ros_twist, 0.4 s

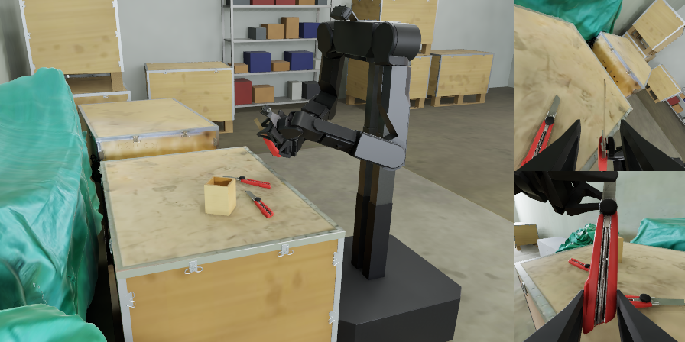R 421 -63 104, 71 70 8, 71 -71 -1, 31. L 503 3 213, 48 -83 -29, -55 -55 63, 40. Base. Camera 1046 1471 628, -32 -88 -34, -94 34 0

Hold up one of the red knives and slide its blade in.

right_twist: {linear: {x: 0.000, y: 0.000, z: 0.000}, angular: {x: 0.00, y: 0.00, z: 0.00}}
right_gripper: {position: 0.015}
left_twist: {linear: {x: -0.007, y: -0.009, z: -0.010}, angular: {x: 0.00, y: 0.02, z: -0.01}}
left_gripper: {position: 0.040}
cmd_vel: {linear: {x: 0.000, y: 0.000}, angular: {z: 0.000}}
